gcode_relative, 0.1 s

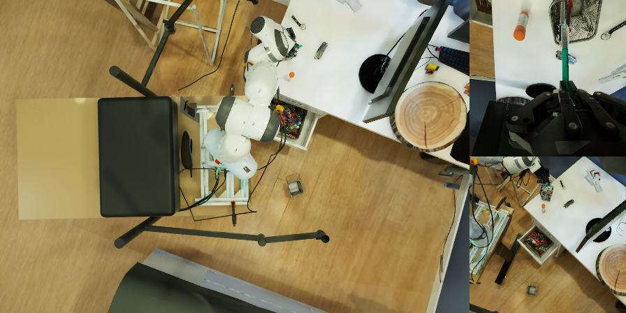R 309 481 253, 56 -2 -83, 5 100 1, 9. Camera 49 -12 1982, -2 0 -100, 100 -3 -2

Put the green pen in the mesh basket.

G91 G1 X-3.6 Y4.4 Z-0.6 A-0.2 B-1.2 C-0.2 S0.3
